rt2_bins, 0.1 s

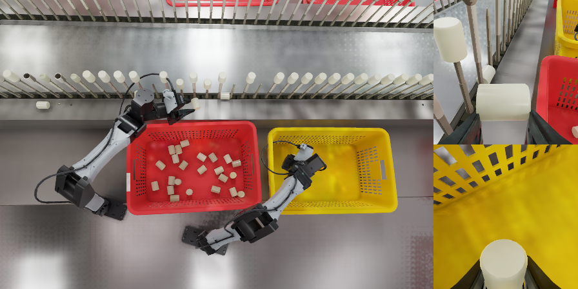R 454 -489 -43, 47 -4 -88, -10 -100 -1, 27. L 476 -6 157, 55 -78 -30, -80 -59 5, 36. Camera 202 -146 1081, 18 0 -98, 32 -95 6

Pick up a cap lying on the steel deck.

0 128 128 126 128 128 128 200 130 122 128 128 128 123 174
